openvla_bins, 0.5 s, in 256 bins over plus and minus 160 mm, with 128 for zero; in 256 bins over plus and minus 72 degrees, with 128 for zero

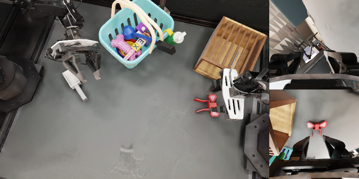R 253 39 657, -20 27 94, 0 96 -28, 55. L -126 -34 568, 36 93 1, 52 -21 83, 59. Camera 700, -1 -29 -96

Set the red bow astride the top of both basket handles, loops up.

128 129 128 128 128 128 203 128 128 128 128 128 128 214
